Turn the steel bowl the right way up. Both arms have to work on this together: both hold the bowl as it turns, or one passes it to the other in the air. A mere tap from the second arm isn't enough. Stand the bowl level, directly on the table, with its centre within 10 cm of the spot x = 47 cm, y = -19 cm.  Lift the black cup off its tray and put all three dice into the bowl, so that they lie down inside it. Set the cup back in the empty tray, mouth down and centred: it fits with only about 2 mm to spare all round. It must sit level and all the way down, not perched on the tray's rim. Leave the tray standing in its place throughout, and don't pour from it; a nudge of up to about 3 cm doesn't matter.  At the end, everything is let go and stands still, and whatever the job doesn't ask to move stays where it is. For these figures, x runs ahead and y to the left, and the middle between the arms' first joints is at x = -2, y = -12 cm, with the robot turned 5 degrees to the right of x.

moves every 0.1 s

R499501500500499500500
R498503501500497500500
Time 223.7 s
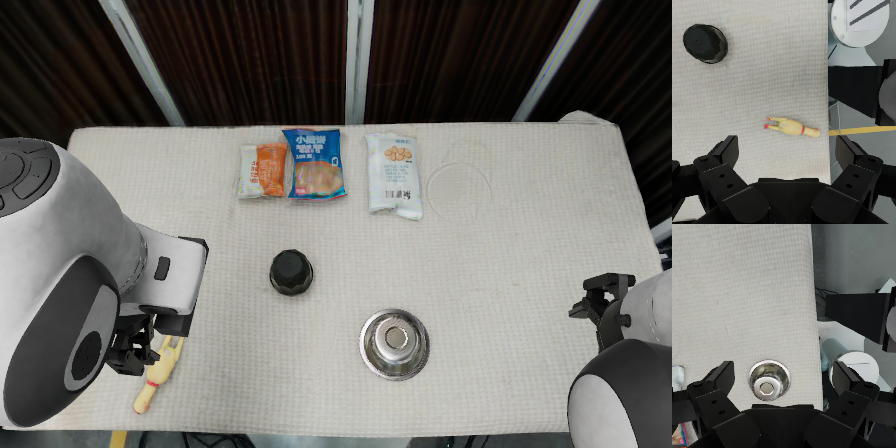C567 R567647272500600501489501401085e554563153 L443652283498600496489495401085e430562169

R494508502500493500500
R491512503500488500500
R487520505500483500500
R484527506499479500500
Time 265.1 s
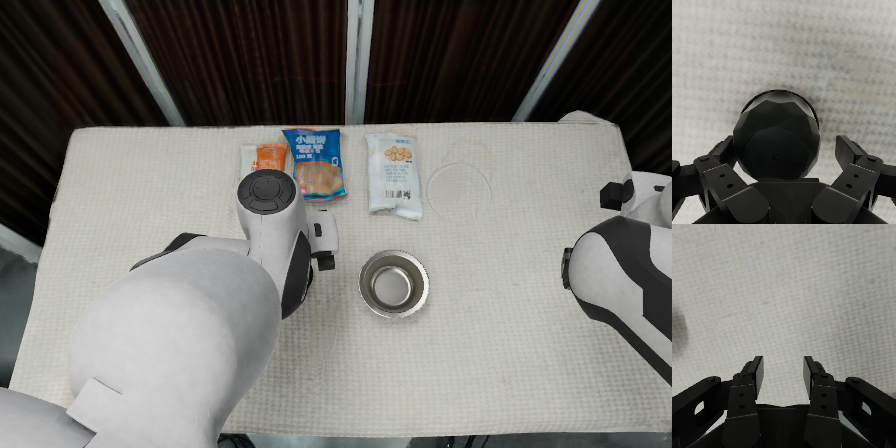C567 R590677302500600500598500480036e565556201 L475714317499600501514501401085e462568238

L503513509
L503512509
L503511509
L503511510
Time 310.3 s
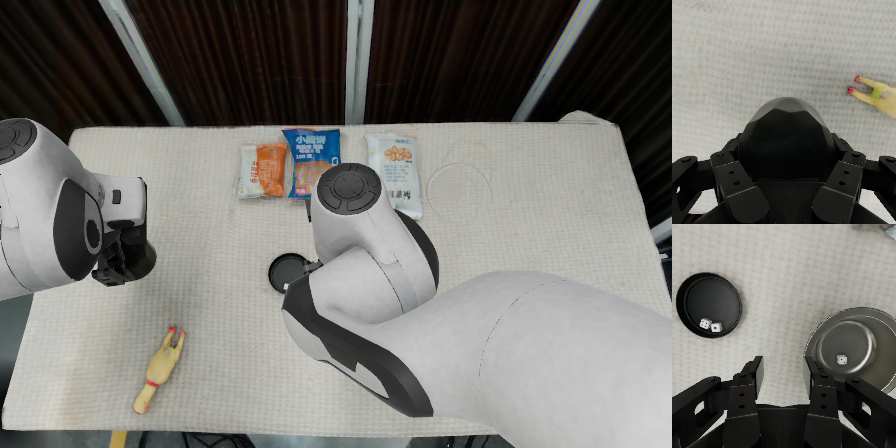C567 R500701312501600501598498519036e545567230 L411692318500600499515499401067e433559227

R455513516
R454514517498501501500
R453513517
R459513516
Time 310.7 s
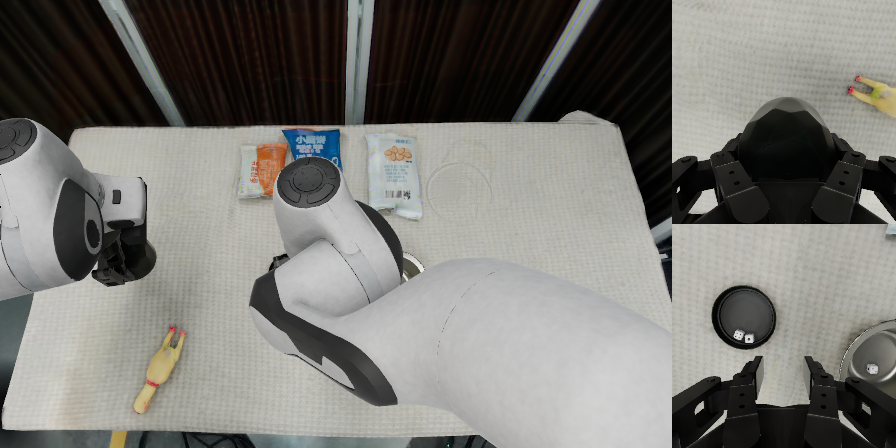C567 R488701314501600501598499518036e541570233 L411692318500600499515499401067e433559227

R463516515
R469519514
R473520514499501501500
R475520513
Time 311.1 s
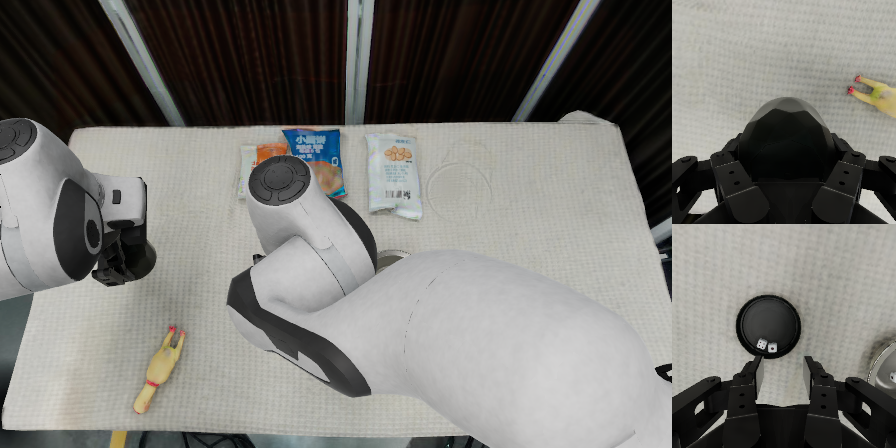C567 R481703315501600500598499517036e538573236 L411692318500600499515499401067e433559227

R479518512
R484519511
R488519511
R491520510
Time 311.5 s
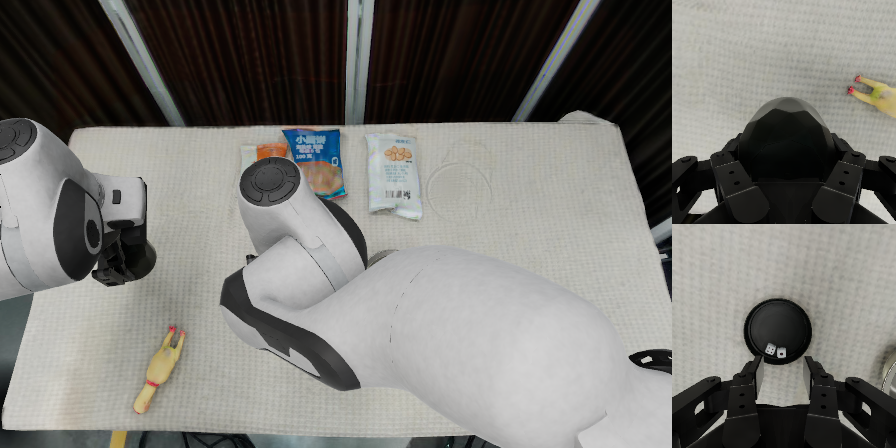C567 R479705315501600500599499517036e537575238 L411692318500600499515499401067e433559227

R491521510
R491520510
R491520511
R491517512
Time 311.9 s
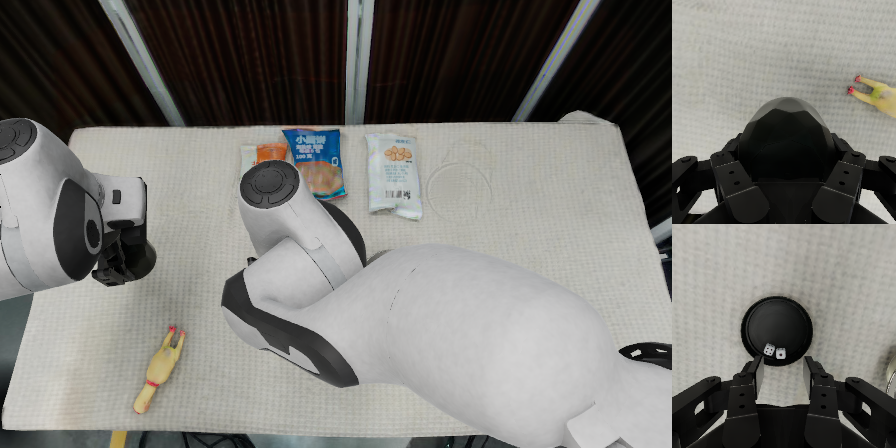C567 R479708315501600499599499517036e536576240 L411692318500600499515499401067e433559227

R491515512
R491513512
R491512512
R491512512
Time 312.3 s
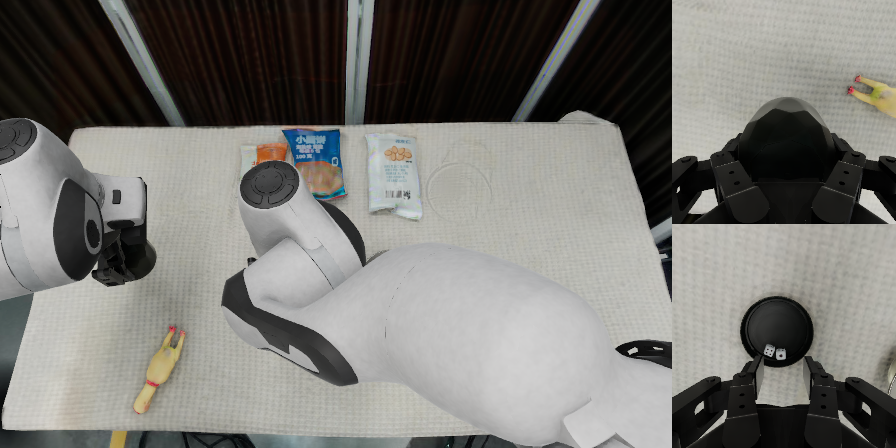C567 R479708315501600499599499517036e536577240 L411692318500600499515499401067e433559227

R491512512
R492512510
R494510507
R497506504
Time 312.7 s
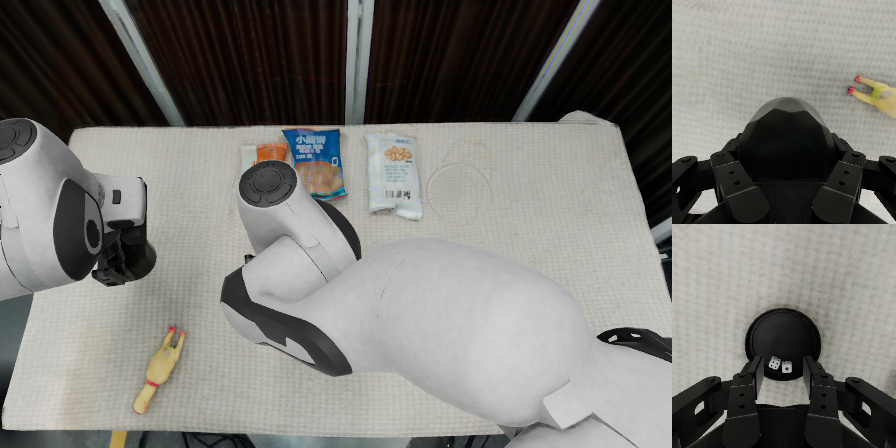C567 R477712318500600499599500517036e535580243 L411692318500600499515499401067e433559227

R499501502
R501497500
R501495499
R502495498
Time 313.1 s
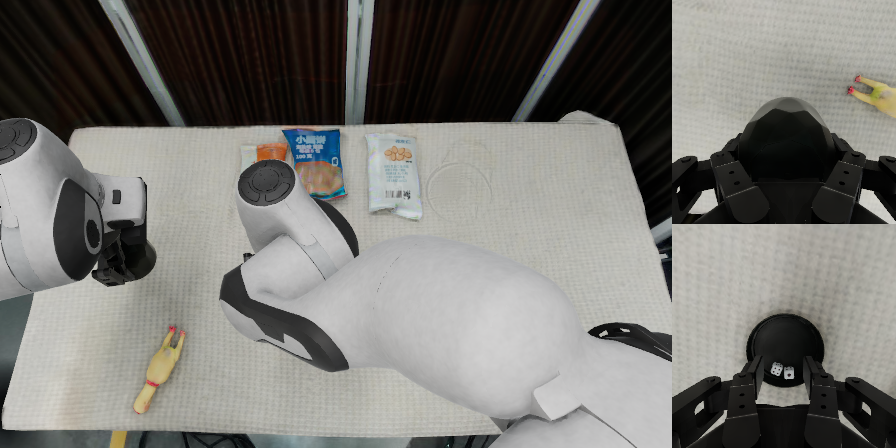C567 R476712319500600500599500517036e535581243 L411692318500600499515499401067e433559227

R502496498
R503496497
R503496497
R503496497
R503497497
R503498496
R503499496
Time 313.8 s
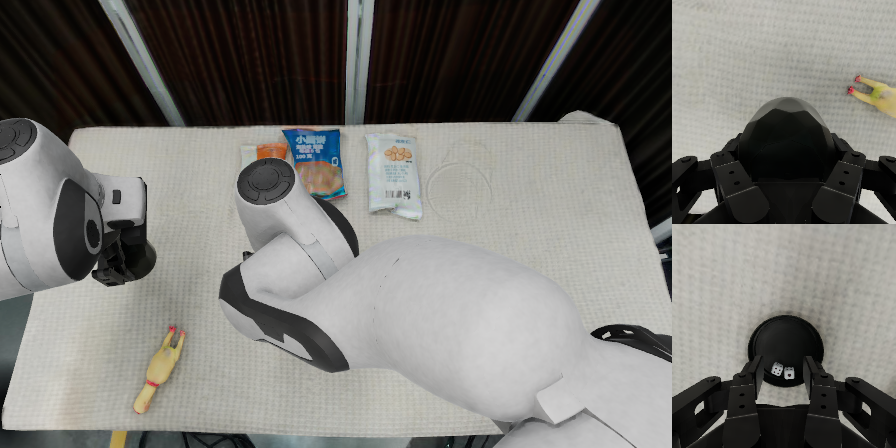C567 R476711319499600500599500517036e535580243 L411692318500600499515499401067e433559227

R503500496
R503500497
R502500498
hold
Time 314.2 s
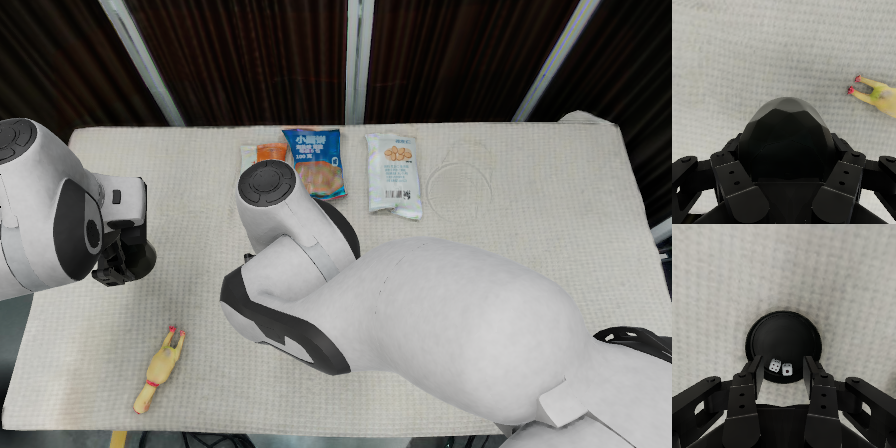C567 R477711318500600500599500517036e535580243 L411692318500600499515499401067e433559227

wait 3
R499501500
R499502500500501500500
R499504500501502500500
R499505500501503500500
R499508500502505500500
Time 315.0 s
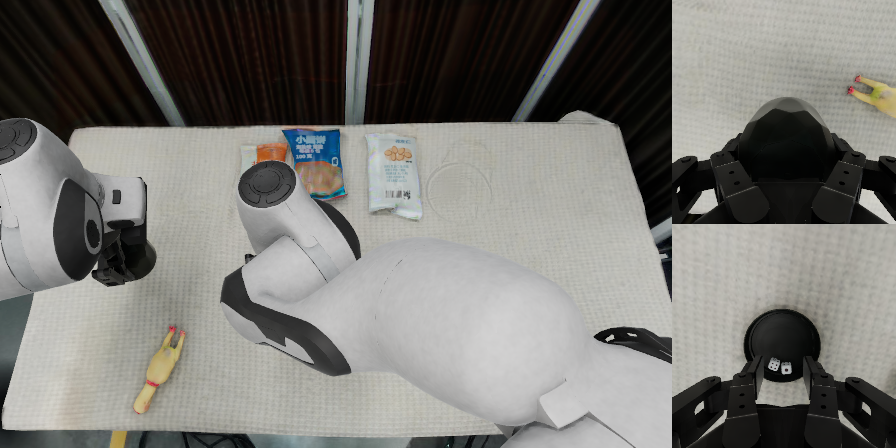C567 R477712318501600500599500515036e535580242 L411692318500600499515499401067e433559227

R498511501503506501500
R497513502504507501500
R496515502504506501500
R496513502504505501500
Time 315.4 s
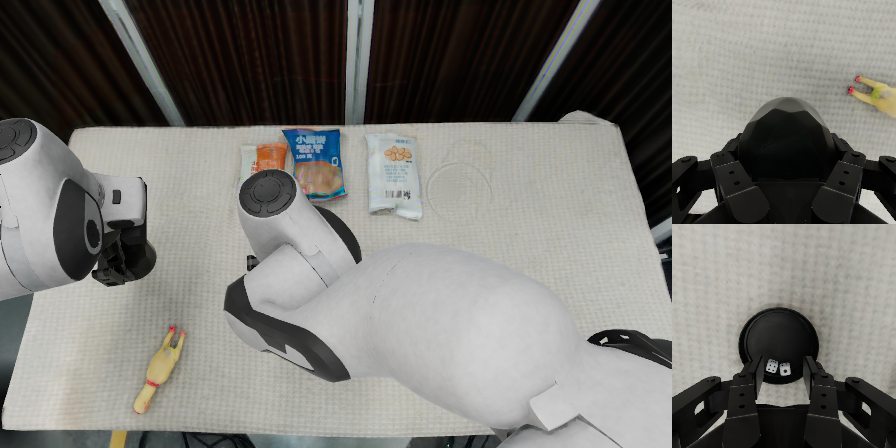C567 R478714317501600502600499508036e534580242 L411692318500600499515499401067e433559227

R495513503503503502500
R495514504502501502500
R495514505
R495515505
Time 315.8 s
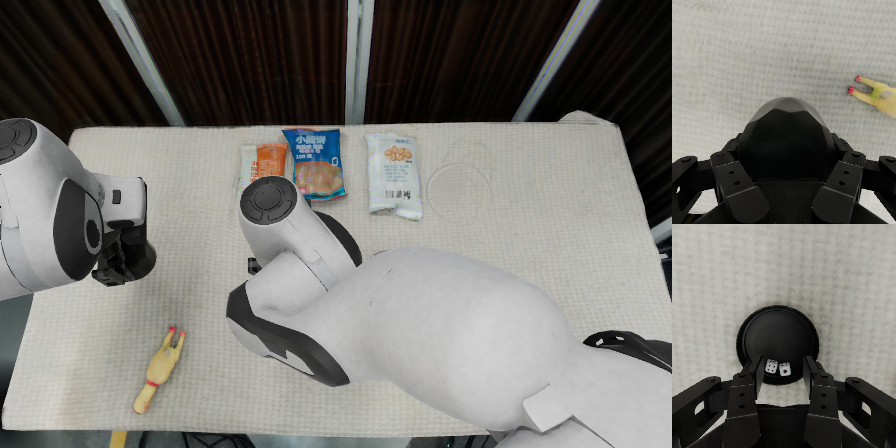C567 R478715317501600503600499506036e533580242 L411692318500600499515499401067e433559227

R494515505
R494515505
R494514505
R494513506
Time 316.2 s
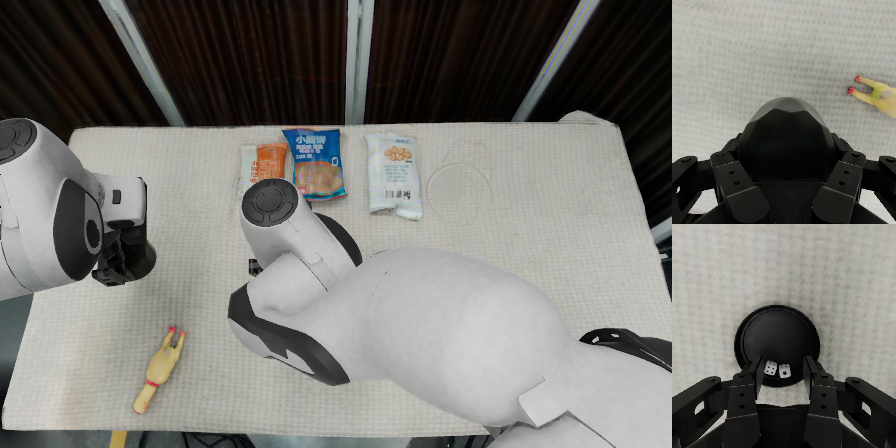C567 R478716316501600502600499506036e533580243 L411692318500600499515499401067e433559227

R494512506
R494511506
R493510506
R493510506
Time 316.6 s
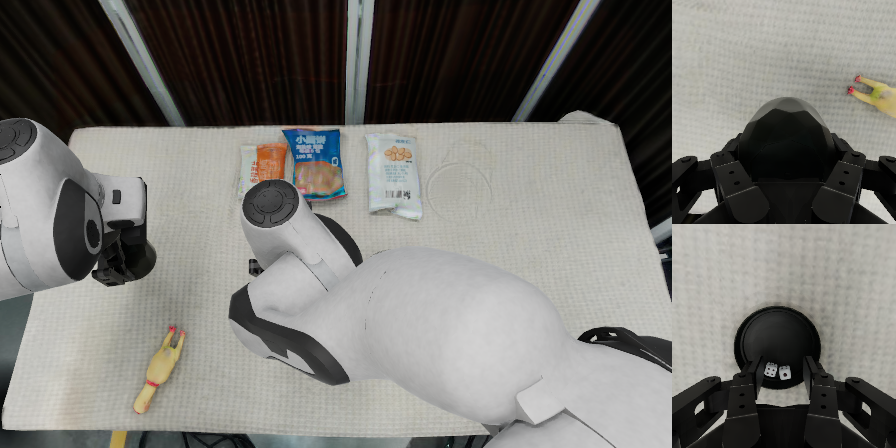C567 R478717317500600503600499506036e533581243 L411692318500600499515499401067e433559227

R494510505
R495507505
R497504505
R497500505
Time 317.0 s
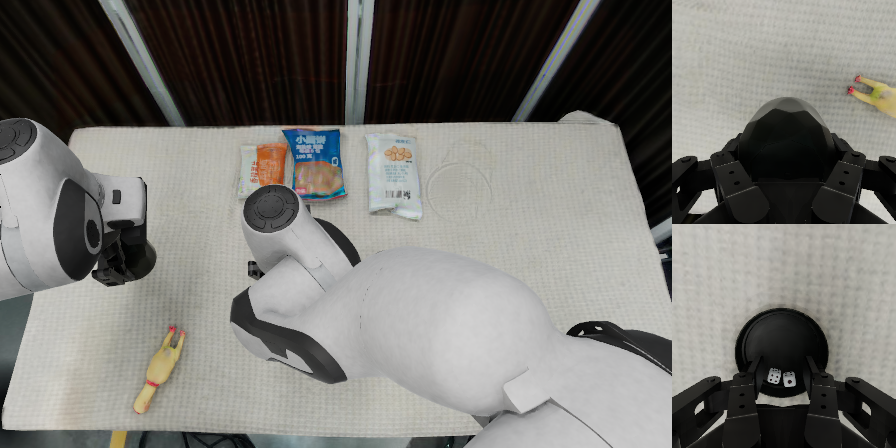C567 R477720317500600504600500506036e532583244 L411692318500600499515499401067e433559227

R498498504
R499498502
hold
R501499498
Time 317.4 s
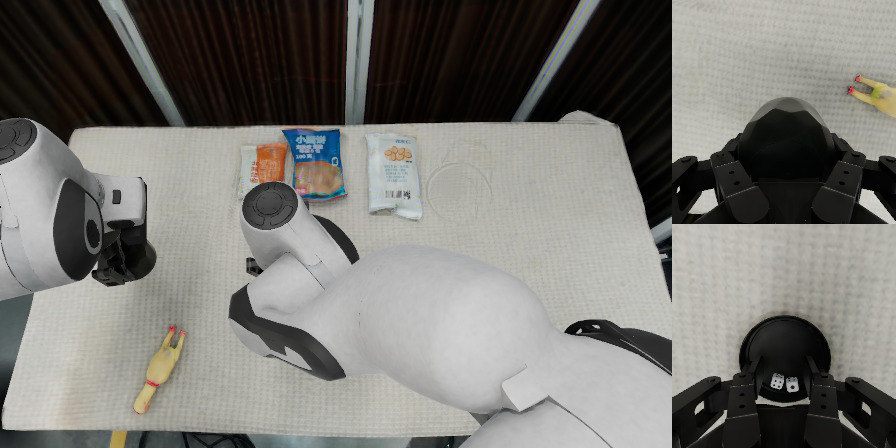C567 R476719318499600504600501506036e532583245 L411692318500600499515499401067e433559227

R502500498
R502500498
R502500498
R502500498
R501500498
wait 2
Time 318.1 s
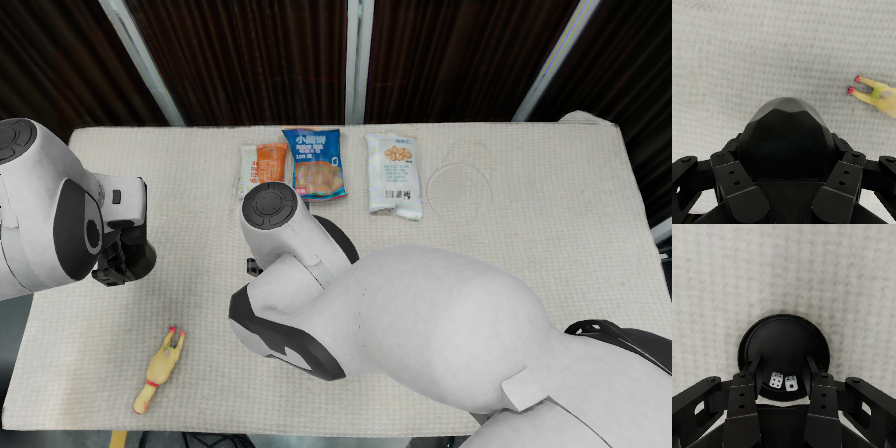C567 R476719318500600504600500506036e532583245 L411692318500600499515499401067e433559227

hold
R500499499500500500493
R500499499500500500493
R500499500500500500493
hold
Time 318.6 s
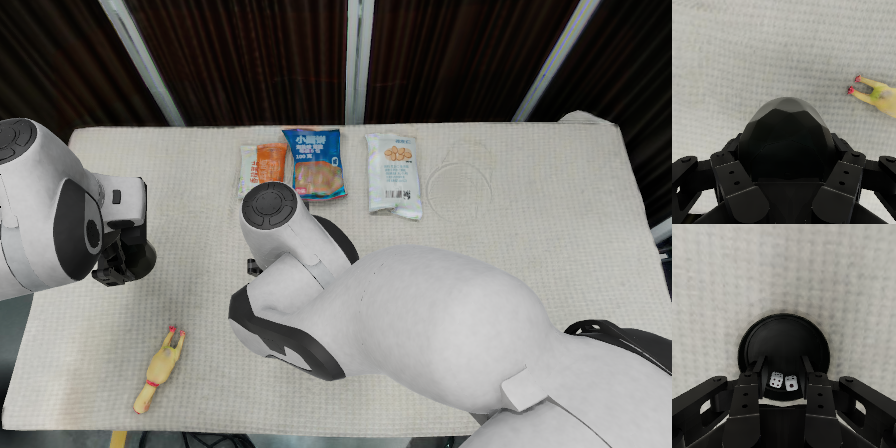C567 R476719318500600504600500506029e532583244 L411692318500600499515499401067e433559227

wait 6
R501499499
hold
R501500497499501500500
R501500495498502500500
R501500493497502500500
R500500492497502500500
R499500491497502500500
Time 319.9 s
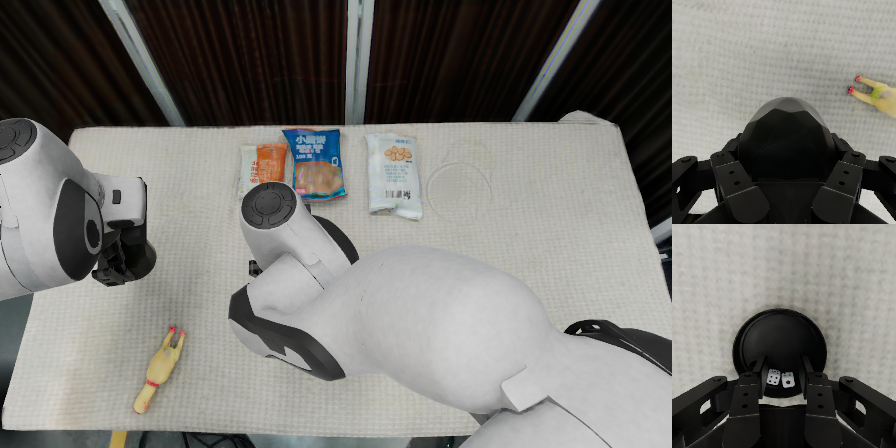C567 R477720317501600502600499505029e532583244 L411692318500600499515499401067e433559227

R498500491497502501500
R497499492497502501500
R497499492497502501500
R497499493497501502500
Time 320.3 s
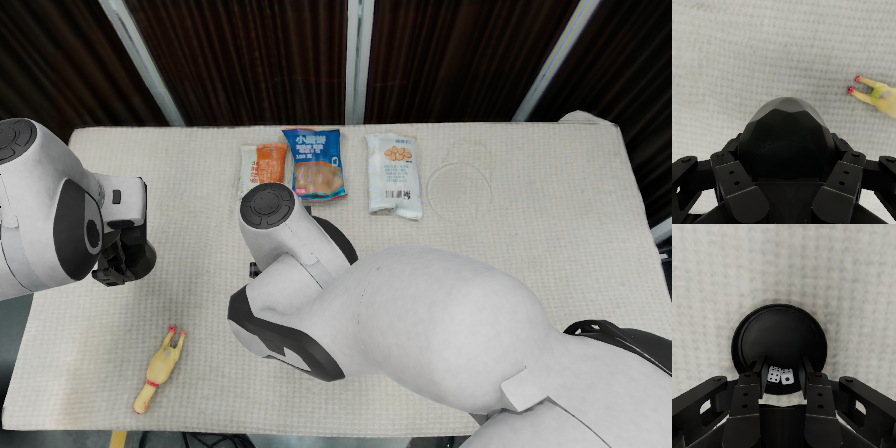C567 R478720316502600501600498504029e532583244 L411692318500600499515499401067e433559227

R497498495498501502500
R496498496498501502500
R496498496498501502500
R497498496498501502500
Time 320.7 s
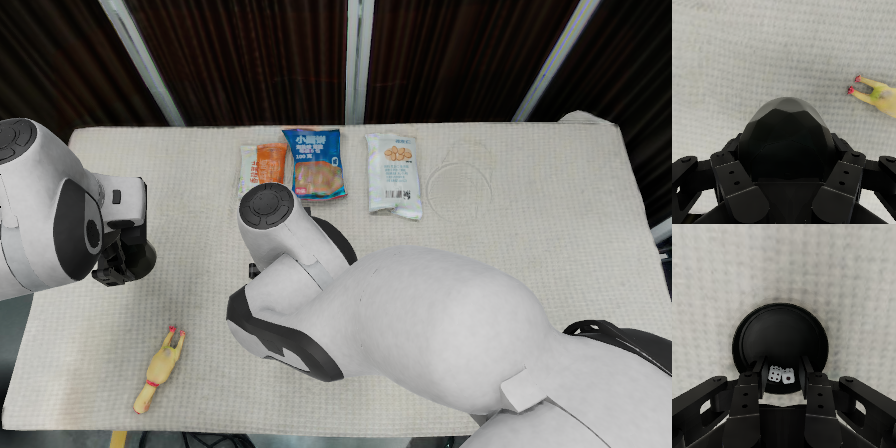C567 R477720315502600500600498503029e532583244 L411692318500600499515499401067e433559227

R498498497
R499498499
R501498500
R502498500
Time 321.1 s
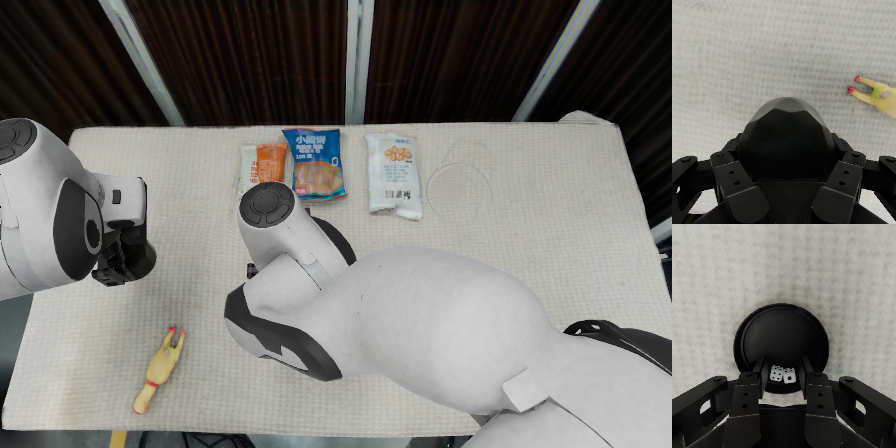C567 R476720315501600499600499502029e532583244 L411692318500600499515499401067e433559227

hold
hold
hold
hold
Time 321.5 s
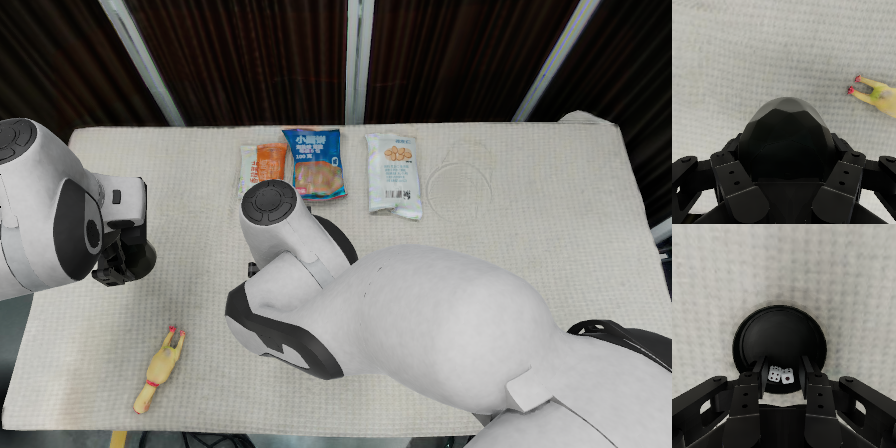C567 R477719315501600499600500503029e533583244 L411692318500600499515499401067e433559227

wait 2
R500501498
R499501497499498501500
R499501496
R499501496499497501500
R500501497
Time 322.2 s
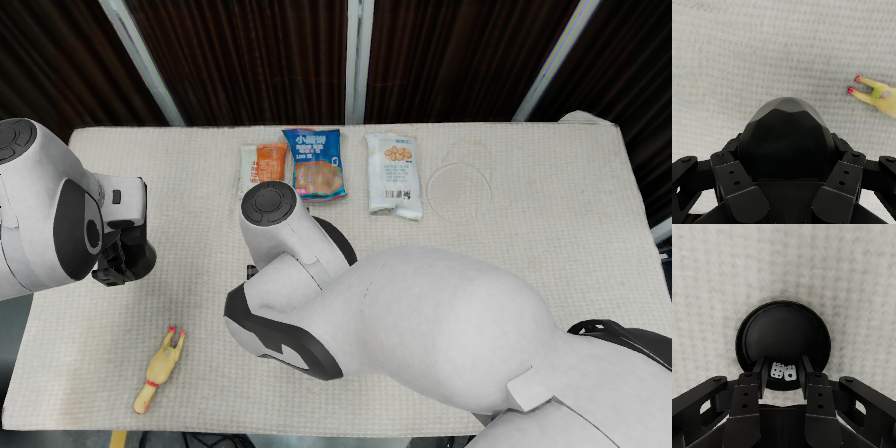C567 R476720314500600498600500505029e533583244 L411692318500600499515499401067e433559227

hold
hold
hold
hold
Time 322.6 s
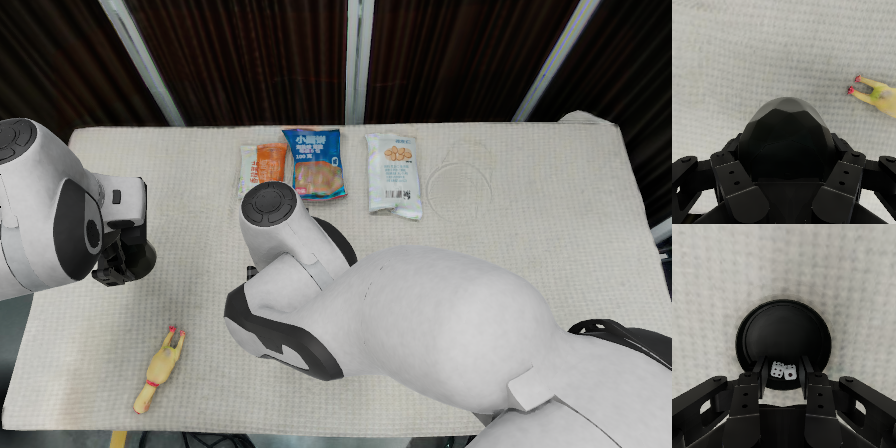C567 R476720314500600498600500506029e533583245 L411692318500600499515499401067e433559227

R501500500500500500477
R500500500500500500477
R500500500500500500478
R500501500500500500487
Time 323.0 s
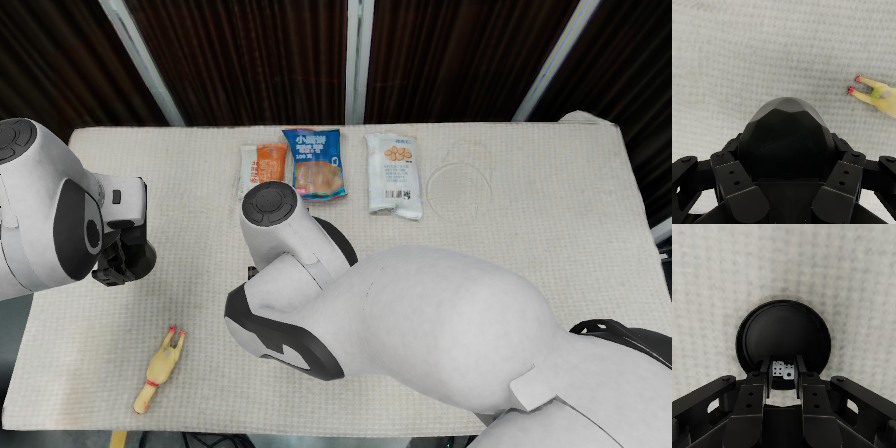C567 R476720313500600497600500506019e533582244 L411692318500600499515499401067e433559227

R500501500500500500487
R500500501500500500487
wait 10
R499499501
R499497501
R499493501
R499489501
R500478500
R501469500
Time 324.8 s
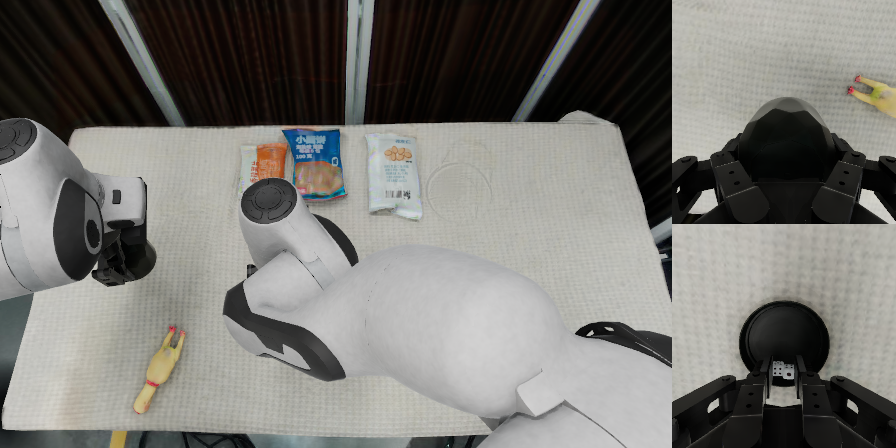C567 R476717314499600498600501506019e534581243 L411692318500600499515499401067e433559227

R511459500
R521452500
R536463499
R547477497
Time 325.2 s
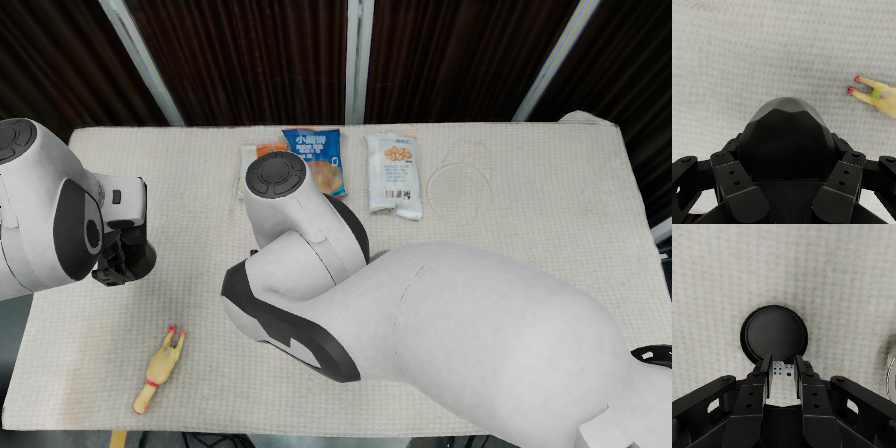C567 R481704316499600498600501506019e538575239 L411692318500600499515499401067e433559227

R553491495
R541499493
R539502494
R538502496
